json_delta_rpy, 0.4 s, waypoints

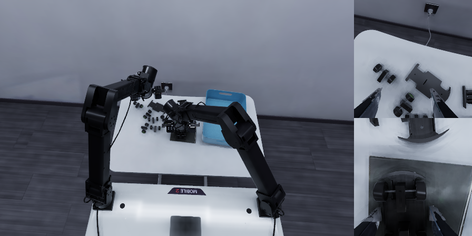R 357 28 17, 27 1 -96, 4 -100 0, 62. L 493 198 103, 48 8 -87, 16 -99 0, 61. Camera -169 36 938, 54 1 -84, 4 -100 1

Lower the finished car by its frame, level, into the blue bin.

{"right": {"position": {"x": -2.9, "y": 0.0, "z": -1.9}, "rotation": {"roll": 0.1, "pitch": 1.0, "yaw": 0.5}, "grip": 0.41}, "left": {"grip": 0.68}}
